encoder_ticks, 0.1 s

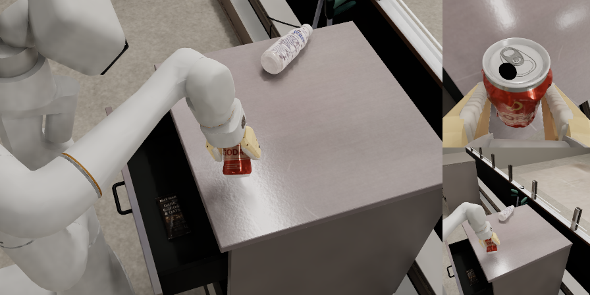R joints -11 -10 40 94 -5 77 -30, 403 -130 79, 29 3 -96, 85 -47 24, 64. Camera 111 -797 1018, 22 58 -78, 93 -36 0
1927,1934,2502,3112,1993,2928,1701,64

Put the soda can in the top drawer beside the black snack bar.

1924,1920,2508,3126,1994,2946,1682,57
